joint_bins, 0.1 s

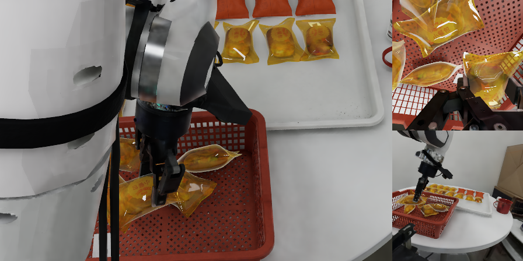R joints -38 26 34 -143 -7 147 -121, 382 41 112, -28 21 -94, -82 -57 12, 49. Camera -97 -209 855, 61 21 -76, 19 -97 -12

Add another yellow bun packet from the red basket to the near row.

128 128 128 128 128 128 128 26
